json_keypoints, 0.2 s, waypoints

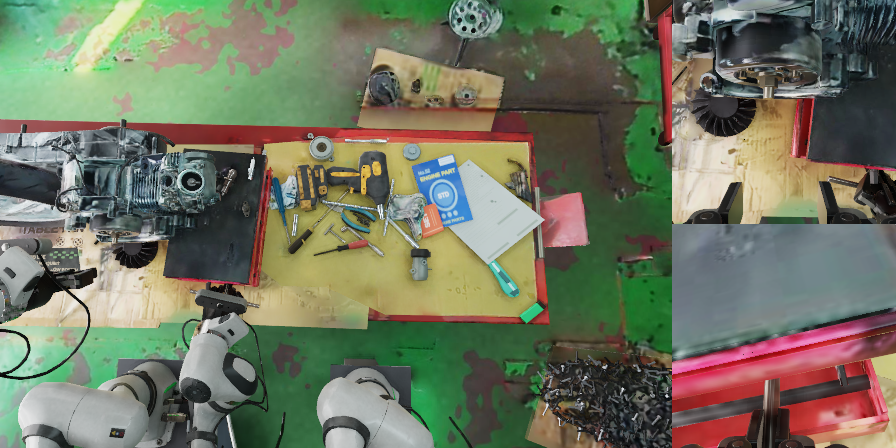R 290 87 65, 68 2 -73, -19 -96 -20, 11. L 289 315 393, 27 -15 -95, 6 -98 17, 48. Camera 238 -216 1332, 18 1 -98, 3 -100 0
{"right": {"points": [208.0, 85.3, 152.5, 292.7, 102.4, 67.7, 286.7, 72.3, 61.5]}, "left": {"points": [257.3, 332.7, 507.0, 291.4, 281.3, 398.6, 287.5, 347.9, 387.0]}}

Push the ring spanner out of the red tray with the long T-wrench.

{"right": {"points": [199.2, 86.3, 160.0, 284.0, 97.6, 75.2, 280.1, 78.0, 71.2]}, "left": {"points": [257.3, 332.6, 507.0, 291.4, 281.6, 398.5, 287.6, 347.7, 387.0]}}
